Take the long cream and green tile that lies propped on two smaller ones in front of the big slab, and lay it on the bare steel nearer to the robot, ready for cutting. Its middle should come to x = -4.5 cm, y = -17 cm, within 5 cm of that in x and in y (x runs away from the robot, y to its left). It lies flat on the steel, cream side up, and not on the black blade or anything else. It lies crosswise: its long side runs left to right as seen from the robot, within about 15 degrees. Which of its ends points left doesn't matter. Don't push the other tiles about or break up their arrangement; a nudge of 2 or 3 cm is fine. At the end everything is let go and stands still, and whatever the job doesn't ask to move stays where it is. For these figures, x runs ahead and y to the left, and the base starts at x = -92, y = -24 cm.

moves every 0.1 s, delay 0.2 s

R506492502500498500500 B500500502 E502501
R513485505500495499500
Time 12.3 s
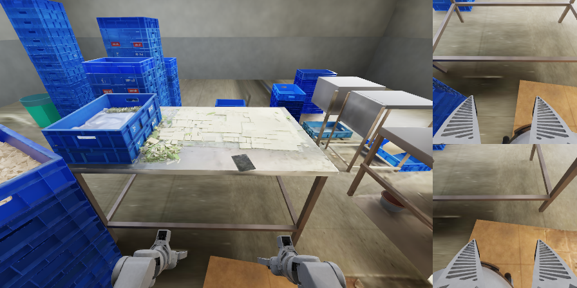C533 R561719342499588547600502498119e551610228 L448715349500586550600501498119e435610230 E500533

R522475508500492499486
R528467511501491499486
R535461514501490498483
R537459514500488498490
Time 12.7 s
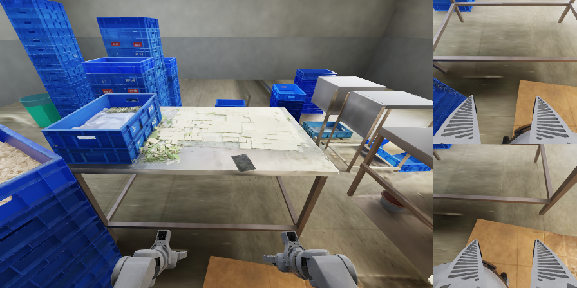C533 R566712344495588547600502506107e558611229 L448715349500586550600501498119e435610230 E500533

R539456515499488498484
R540456516498488498489
R540456516497488498484
R541455516496488498490
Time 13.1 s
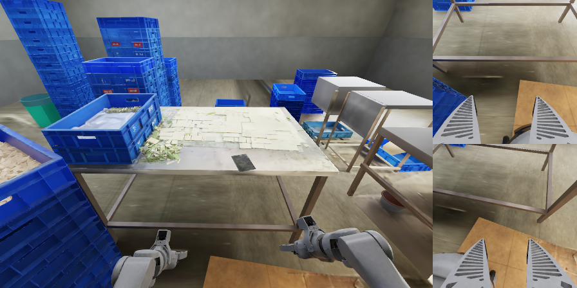C533 R578698348489589545598501521086e576610232 L448715349500586550600501498119e435610230 E500533

R542456516494488497492
R542456516493488496500
R544454517493488496500
R545453519492489496500
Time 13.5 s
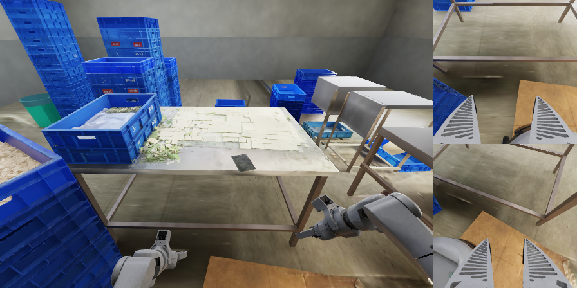C533 R591682352482592536592503538068e599601244 L448715349500586550600501498119e435610230 E500533

R546450521491489494500
R546445525492489494500
R548441530493489493500
R545440530492489493500e505445553
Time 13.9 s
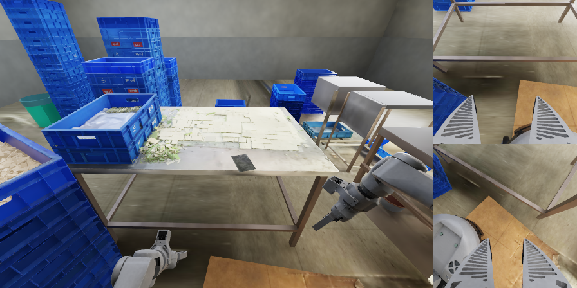C533 R604668354481597517584507554067e616582262 L448715349500586550600501498119e435610230 E500533

R536444530494490495500e502440548
R534444531495491495500e499434545
R529448529497493496500e496438538
R525452527498494496500e493445533
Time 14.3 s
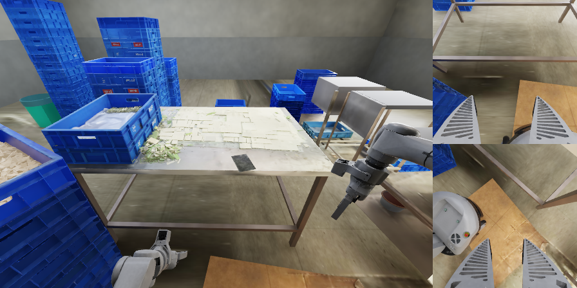C533 R619655357488599498575511566067e619564280 L448715349500586550600501498119e435610230 E500533

R518461525501496497500e494462521
R507471524504498499500e497480510
R500488511
R499497502
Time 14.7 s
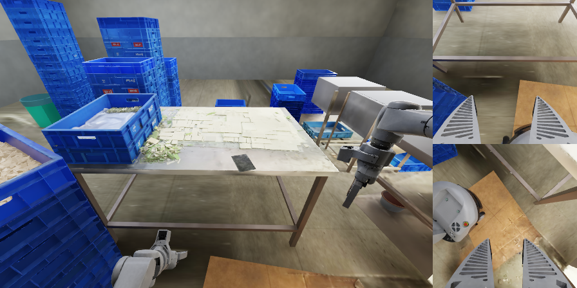C533 R628642363493599491570511571067e617547291 L448715349500586550600501498119e435610230 E500533

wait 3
B504498505
B508495510
B513493514
B516491516
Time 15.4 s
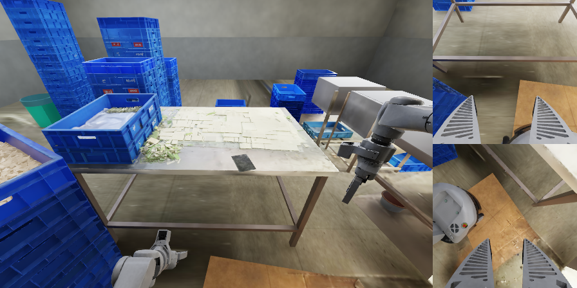C533 R628641365493599493570510571067e617546291 L448715349500586550600501498119e435610230 E500533

B519489516
B519489517
B520488517
B520488517
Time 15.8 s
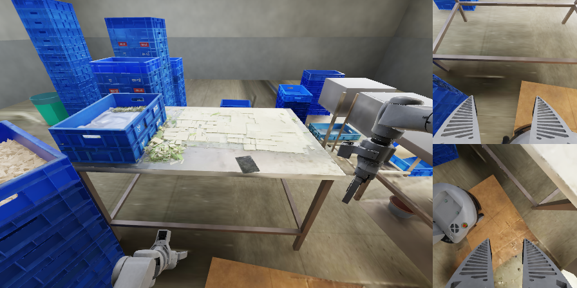C533 R628641365493599493570510571067e617546291 L448715349500586550600501498119e435610230 E500533

B520488517
B520488517
B520488517
B519488516
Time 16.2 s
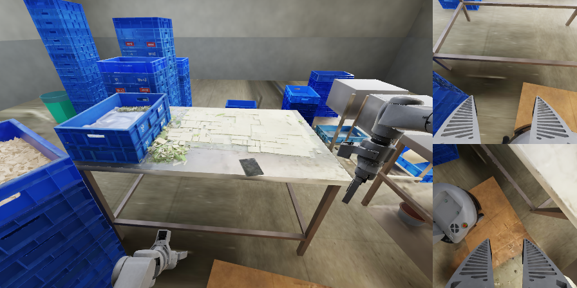C533 R628641365493599493570510571067e617546291 L448715349500586550600501498119e435610230 E500533

B519488517
B519488516
B519488517
B520489517
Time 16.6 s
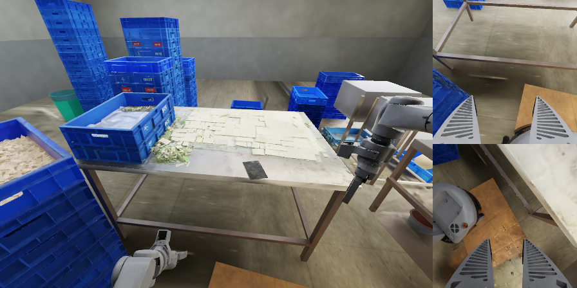C533 R628641365493599493570510571067e617546291 L448715349500586550600501498119e435610230 E500533

B520488517
B520488517
B519488517
B519488517
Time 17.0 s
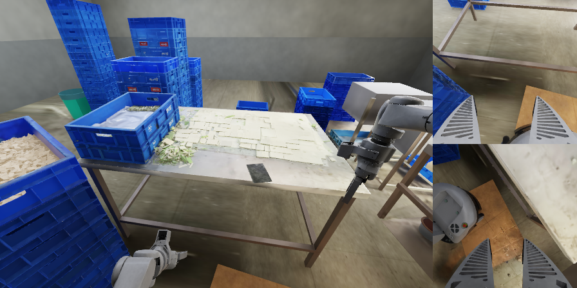C533 R628641365493599493570510571067e617546291 L448715349500586550600501498119e435610230 E500533

B519488517
B519488517
B519488517
B519488516
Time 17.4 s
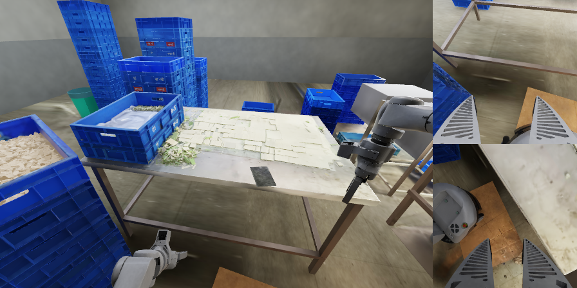C533 R628641365493599493570510571067e617546291 L448715349500586550600501498119e435610230 E500533

B519488517
B519488517
B520488517
B520488517
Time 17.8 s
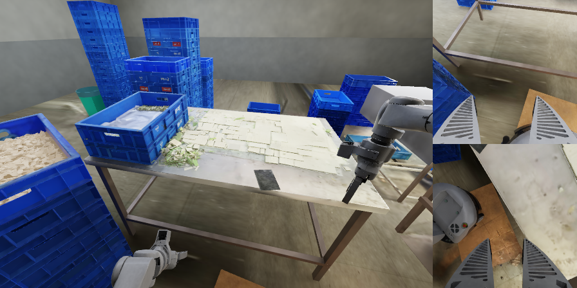C533 R628641365493599493570510571067e617546291 L448715349500586550600501498119e435610230 E500533

B520488517
B519488517
B519488516
B519488516
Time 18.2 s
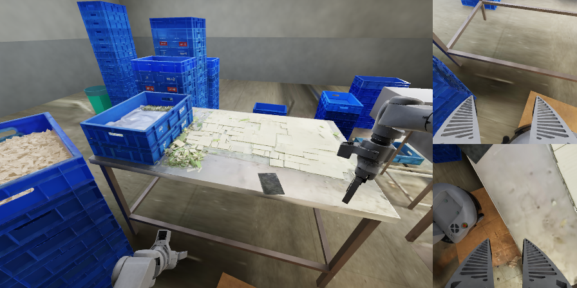C533 R628641365493599493570510571067e617546291 L448715349500586550600501498119e435610230 E500533

B519488517
B519488517
B519488517
B519488517
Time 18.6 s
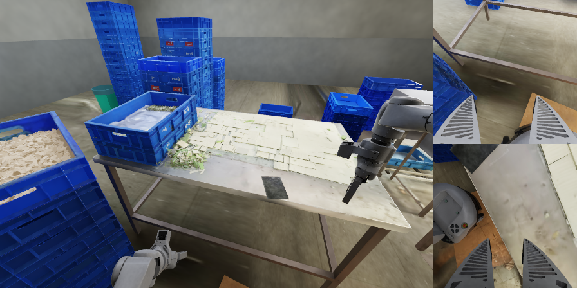C533 R628641365493599493570510571067e617546291 L448715349500586550600501498119e435610230 E500533

B519488517
B519488517
B519488517
B519488517
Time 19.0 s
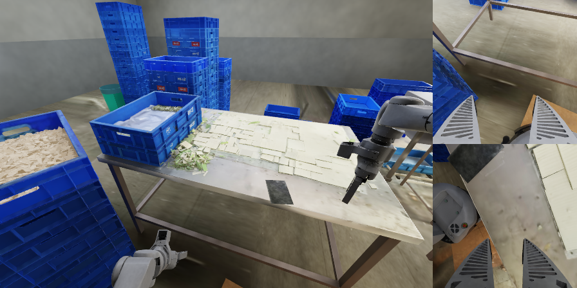C533 R628641365492599493570510571067e617546291 L448715349500586550600501498119e435610230 E500533

B519488517
B519488516
B519488516
B519488516
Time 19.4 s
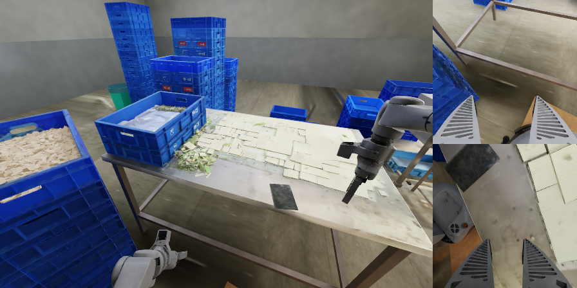C533 R628641365492599493570510571067e617546291 L448715349500586550600501498119e435610230 E500533

B519488517
B519488517
B519487517
B518487517
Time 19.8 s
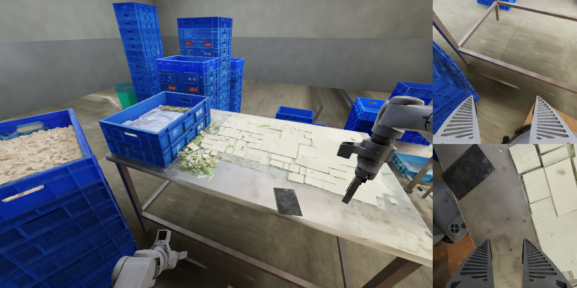C533 R628641365492599493570510571067e617546291 L448715349500586550600501498119e435610230 E500533

B518487517
B518488517
B519488517
B519488516
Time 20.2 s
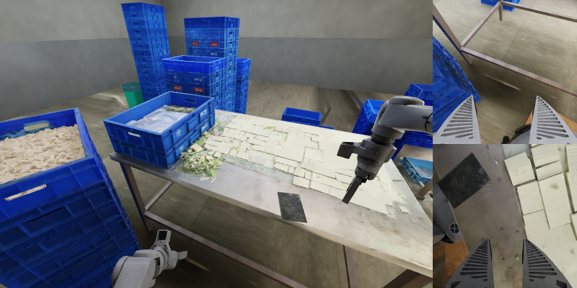C533 R628641365492599493570510571067e617546291 L448715349500586550600501498119e435610230 E500533

B519488517
B519488517
B518488517
B518488517
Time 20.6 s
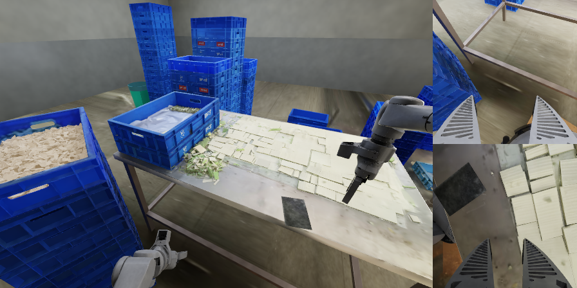C533 R628641365492599493570510571067e617546291 L448715349500586550600501498119e435610230 E500533

B518487517
B518487517
B519487517
B519488516
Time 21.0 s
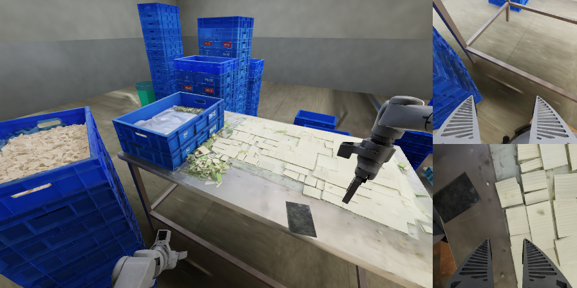C533 R628641365492599493570510571067e617546291 L448715349500586550600501498119e435610230 E500533

B519488516
B519488516
B518488517
B518488517
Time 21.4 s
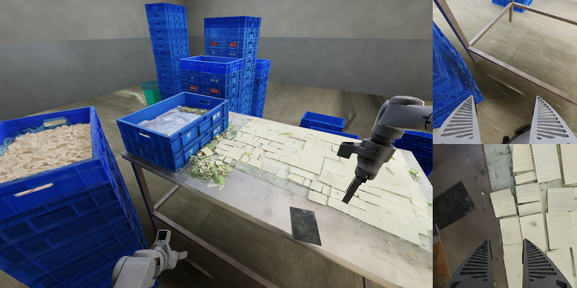C533 R628641365492599493570510571067e617546291 L448715349500586550600501498119e435610230 E500533

B518488517
B519488517
B519488517
B519488517
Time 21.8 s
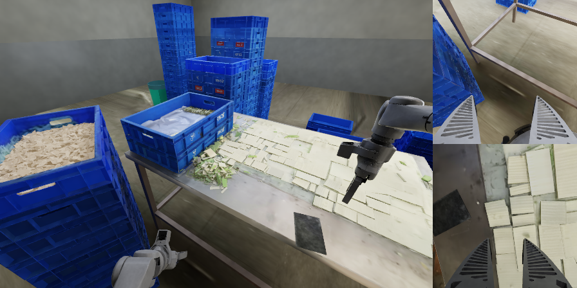C533 R628641365492599493570510571067e617546291 L448715349500586550600501498119e435610230 E500533

B519488517
B519489517
B519489517
B519489516
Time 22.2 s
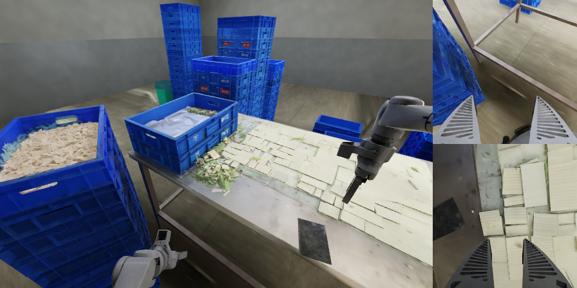C533 R628641365492599493570510571067e617546291 L448715349500586550600501498119e435610230 E500533

B519489516
B520490516
B520490517
B520491517
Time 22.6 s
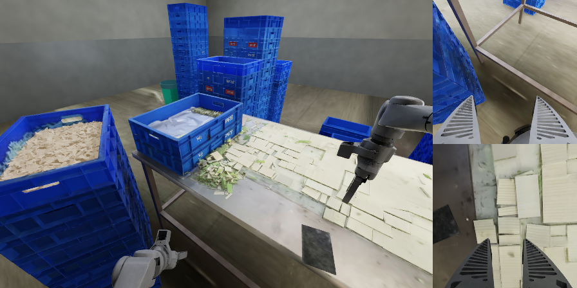C533 R628641365492599493570510571067e617546291 L448715349500586550600501498119e435610230 E500533

B520491517
B520491517
B520491517
B521491517
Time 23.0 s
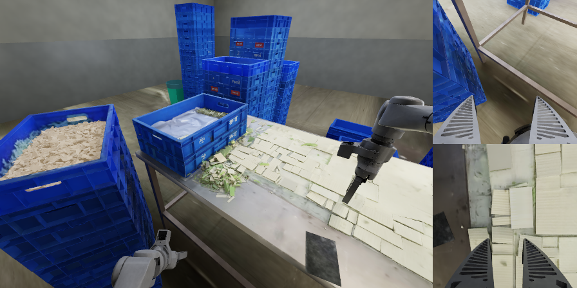C533 R628641365492599493570510571067e617546291 L448715349500586550600501498119e435610230 E500533

B521491517
B521491517
B521490517
B516493512
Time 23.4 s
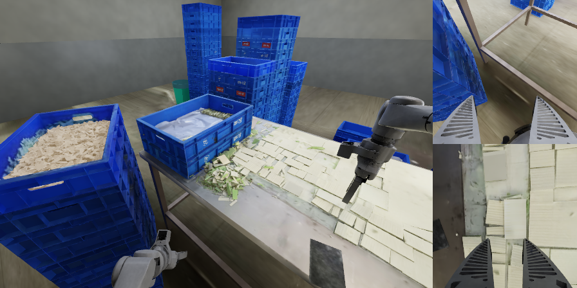C533 R628641365492599493570510571067e617546291 L448715349500586550600501498119e435610230 E500533

B512495507
B507497503
hold
hold
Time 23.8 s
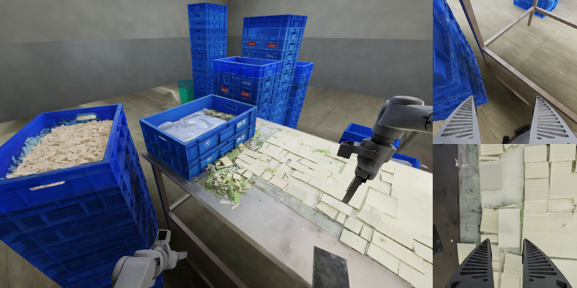C533 R628641365492599493570510571067e617546291 L448715349500586550600501498119e435610230 E500533

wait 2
R496507501
R491513502500501499500
R488521502
R486525502
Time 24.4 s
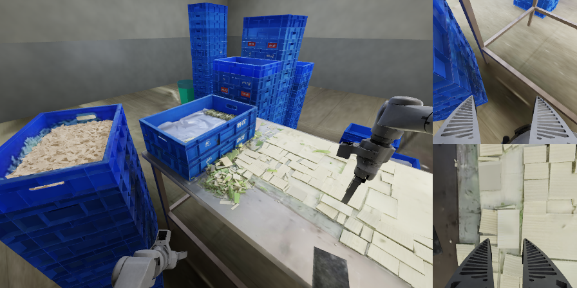C533 R627642365493599493570510571067e616547292 L448715349500586550600501498119e435610230 E500533

R491524500e496503503
R496520498e498500502
R499508505
R499507503
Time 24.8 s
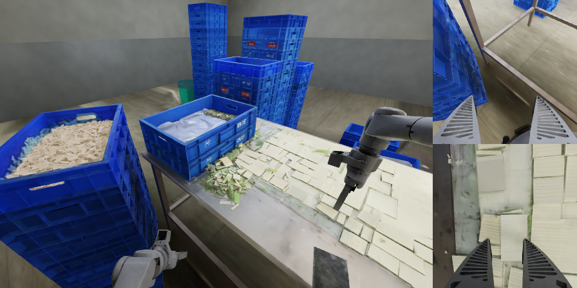C533 R623651365493599492571511570067e615549293 L448715349500586550600501498119e435610230 E500533

R500507500
R499508499
R499506500
R498505500
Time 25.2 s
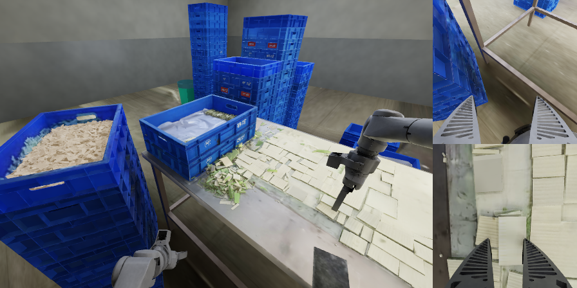C533 R623653365493600493570510570067e614549293 L448715349500586550600501498119e435610230 E500533

R497503498e503493498
R495502496e506491496
R500500500 B500500500
R500500500
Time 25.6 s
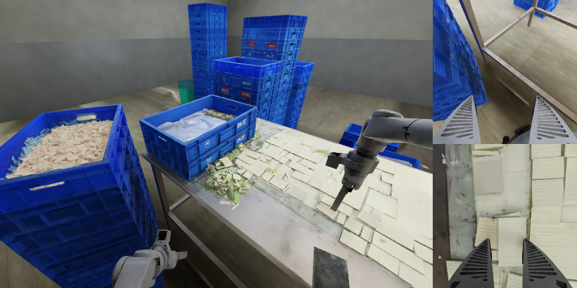C533 R622654366493600493570510570067e614550294 L448715349500586550600501498119e435610230 E500533

R499504496
R501503498
R502502500
R501502500
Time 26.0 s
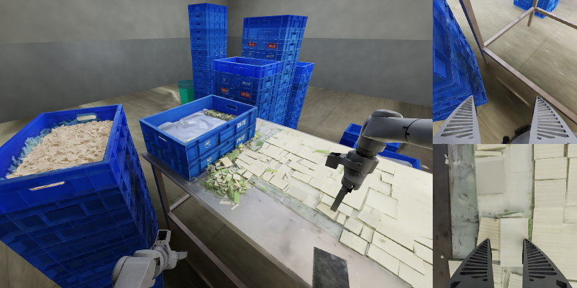C533 R622653366493599493570510571067e614550293 L448715349500586551600501498119e435610230 E500533

hold
hold
hold
hold
hold
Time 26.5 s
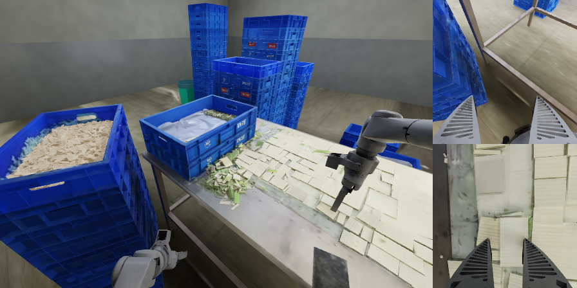C533 R622654366493599493570510570067e614550293 L448715349500586551600501498119e435610230 E500533

hold
R500501500
R500502500
R500503500
R500502500
R501502500e501494500
R500500500
R500500500
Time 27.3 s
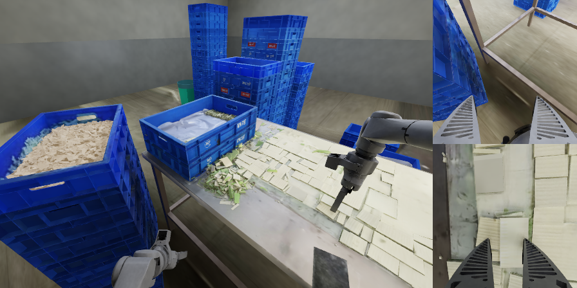C533 R622655366493600493570510570067e614550294 L448715349500586551600501498119e435611231 E500533

hold
R499500499
R499499499
hold
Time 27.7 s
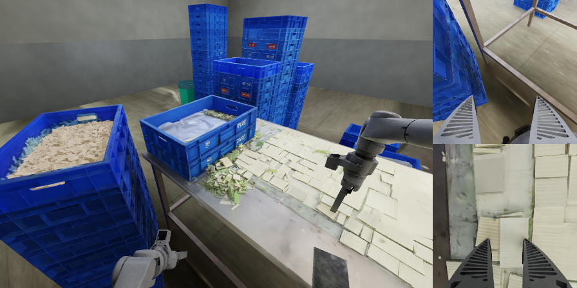C533 R622655366494600493570509571067e614549294 L448715349500586551600501498119e435611231 E500533

R500501499
R499502499
R497502497
R495501495
R494500494
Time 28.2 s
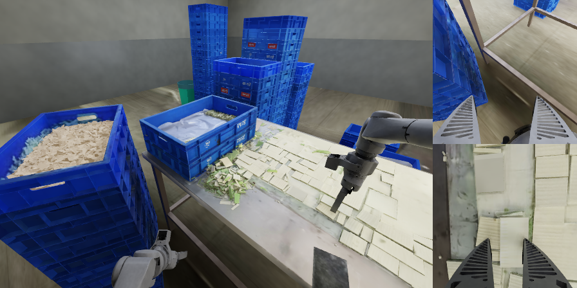C533 R622655366494600493570509571067e615548293 L448715349500586551600501498119e435611231 E500533

R493500493
R495498495
R497495498
R500496501
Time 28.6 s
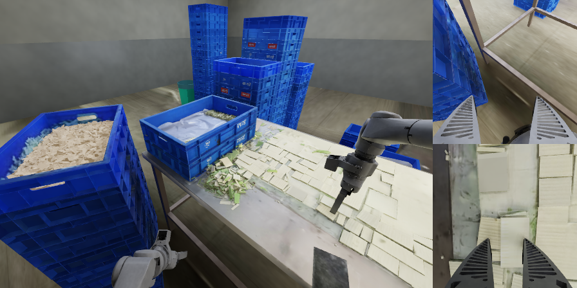C533 R621655364494600493570509571067e616548292 L448715349500586551600501498119e435611231 E500533

R502498502
R503499503e498494505
R502500503e498494505
R501496509
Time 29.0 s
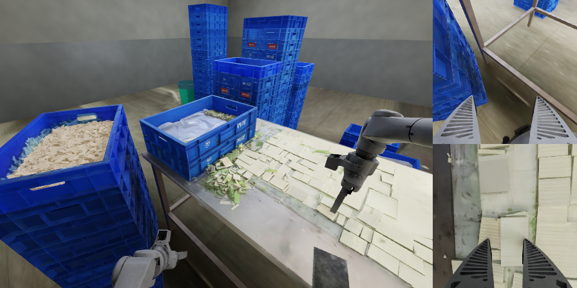C533 R620653364493600493571509570067e616547292 L448715349500586551600501498119e435611231 E500533

R501498506
R501499503
R501500502
hold
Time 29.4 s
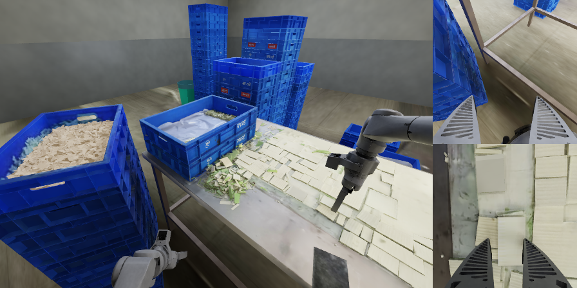C533 R622653365494600493570509570067e615546293 L448715349500586551600501498119e435611231 E500533

R501501501
hold
R501502500e499495504
R501502500e498495504
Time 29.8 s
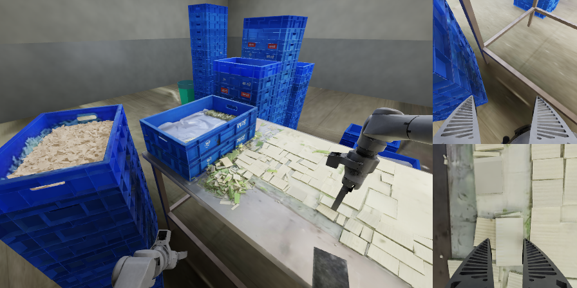C533 R622653367494600494571509570067e614546294 L448715349500586551600501498119e435611231 E500533

R501496509
R501498505
R501500503
hold
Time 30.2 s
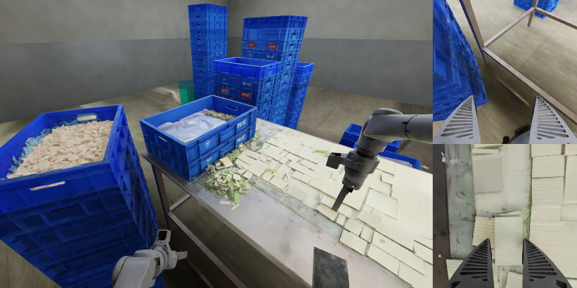C533 R623653367494600493570509570067e614545295 L448715349500586551600501498119e435611231 E500533

hold
R499501499
R499501499
R499502499
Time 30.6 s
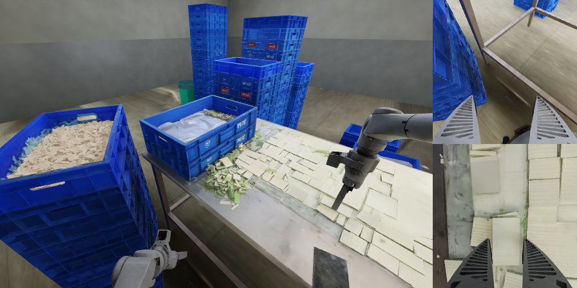C533 R624653368494600493570509570067e613545296 L448715349500586551600501498119e435611231 E500533

R499502499
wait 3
R501501500
R501502500
R501504500
R501506500
R500506501
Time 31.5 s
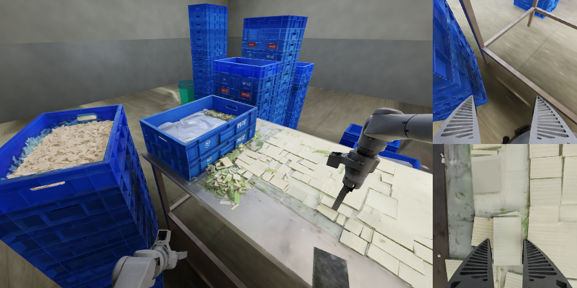C533 R624653367493600493570510570067e613545296 L448715349500586551600501498119e435611231 E500533

R500505502
R500504502
R500503503
R500502503
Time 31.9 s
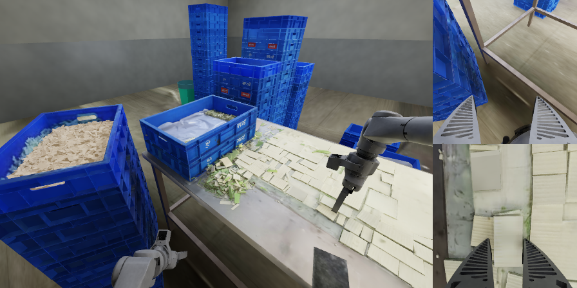C533 R624656366493599492570510570067e613546296 L448715349500586551600501498119e435611231 E500533

R500501503
R500501503501500500495
R500501503501500500495
R499501503500500501491
R498501502500500501491
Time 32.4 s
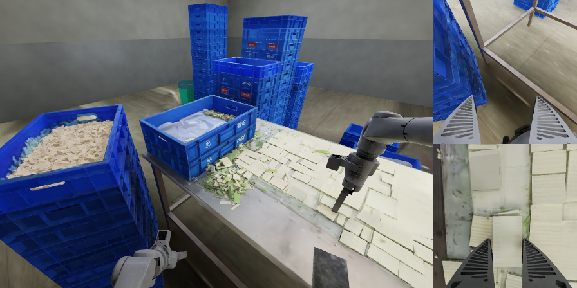C533 R624656366493600493571510570063e613546295 L448715349500586551600501498119e435611231 E500533

R498501501500500500491e499496503
R498501501500500500491
R498500501500499500495
R498501501500500501495
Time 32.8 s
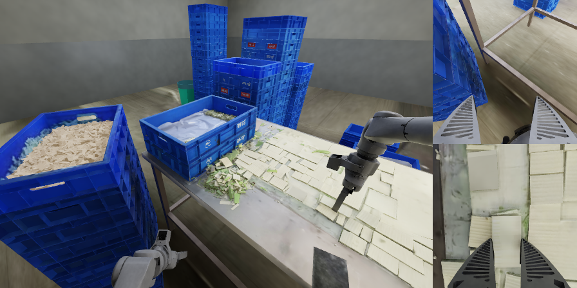C533 R624656367493600493571510570056e613546296 L448715349500586551600501498119e435611231 E500533

R499501501500500501495
R500501501500500500506
hold
hold
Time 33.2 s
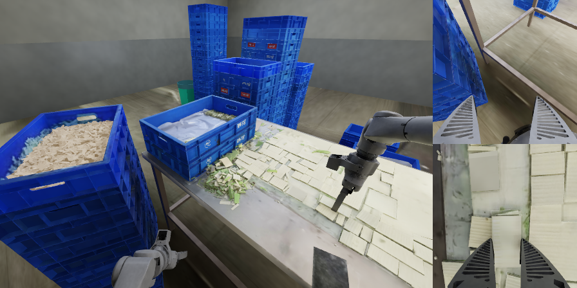C533 R624656367493600493571510570056e613546296 L448715349500586551600501498119e435611231 E500533

R500497501
R500494501
R499485500
R499477500
R488473497
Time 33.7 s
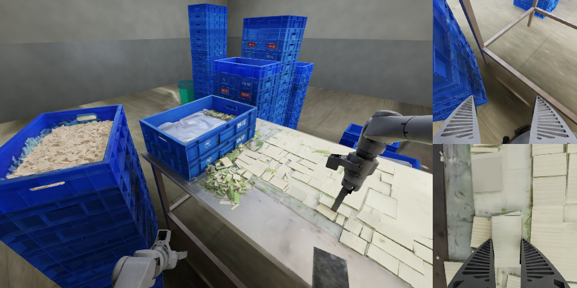C533 R622655366492599493570510570056e614544295 L448715349500586551600501498119e435611231 E500533

R476473493502500498500
R464479489503499497500
R456485485503499498500
R452491485503499498500
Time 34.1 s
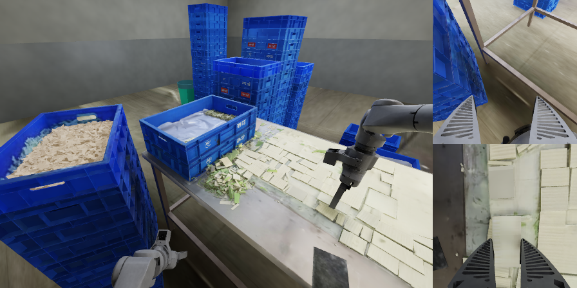C533 R614646363494600493570509571056e618538292 L448715349500586551600501498119e435611231 E500533

R453495484503500498500
R454499481502500497500
R456502478501499497500
R455505477501498497500
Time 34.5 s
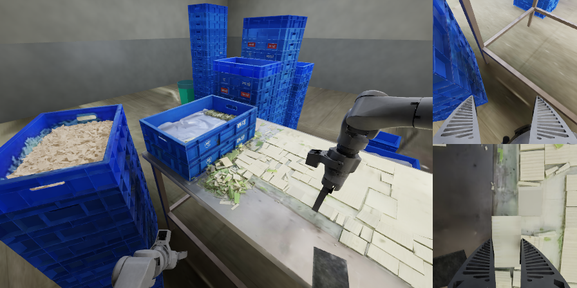C533 R593642357496600498570504572056e620536289 L448715349500586551600501498119e435611231 E500533

R455507478501499497500
R459511481501499497500
R462512488502498497500
R472518491e489498513
